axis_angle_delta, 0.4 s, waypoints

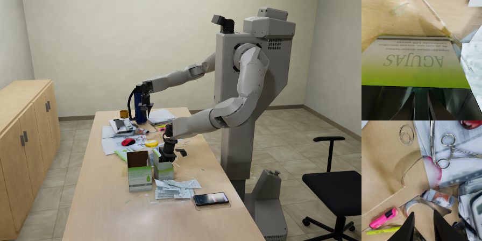R 552 -351 159, 0 0 -100, 99 -16 0, 22. L 472 259 82, 21 0 -98, -23 97 -5, 15. Camera 574 1788 904, -12 -93 -34, -99 12 0

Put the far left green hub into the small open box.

right position: 0.0 0.0 0.0; gripper: 2.2
left position: -2.7 -0.5 5.3; rotation: 0.00 -0.11 -0.99 2.3
